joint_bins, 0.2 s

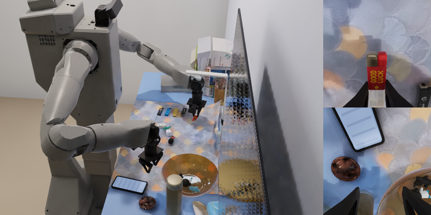R joints -50 -83 83 127 30 10 67, 340 -334 138, 1 0 -100, 51 86 0, 55. L joints 37 45 -58 -95 -32 27 83, 541 194 69, 1 -1 -100, -97 25 -1, 20. Camera 497 -1544 1304, -7 82 -56, 100 9 0

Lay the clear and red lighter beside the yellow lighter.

128 128 128 128 128 128 128 158 123 143 134 121 135 121 125 0
